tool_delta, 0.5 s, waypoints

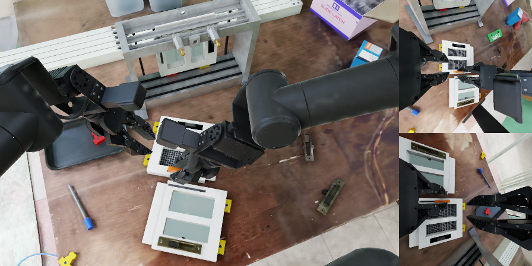R -53 733 271, -49 87 8, 17 1 99, 24. L -121 671 309, 49 87 -8, -17 0 -99, 32. Camera 783, 0 89 45, 100 0 0

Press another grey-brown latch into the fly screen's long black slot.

R481511440493501510520 L501499499500500500501
